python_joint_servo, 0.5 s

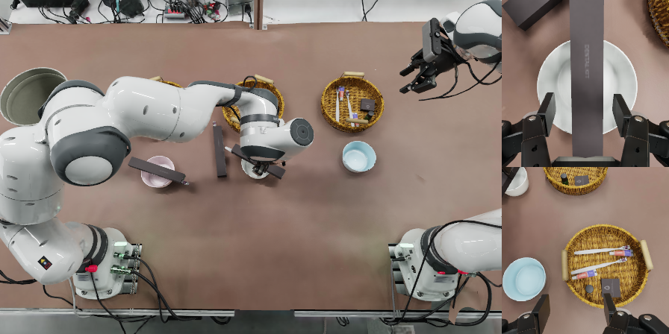R joints 17 -11 -17 -136 27 127 -96, 484 -439 272, 6 41 -91, 99 -16 0, 60. L joints -43 36 -27 -103 35 119 -149, 294 1 75, 16 26 -95, 86 -51 0, 59. Camera -93 26 1054, 35 1 -94, 0 -100 -1
right.servo_j([0.305, -0.189, -0.304, -2.374, 0.467, 2.208, -1.678])
right.gripper.move(0.060)
left.servo_j([-0.754, 0.637, -0.466, -1.792, 0.620, 2.080, -2.595])
left.gripper.move(0.059)

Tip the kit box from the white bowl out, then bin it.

left.servo_j([-0.764, 0.668, -0.455, -1.766, 0.629, 2.075, -2.600])
left.gripper.move(0.020)
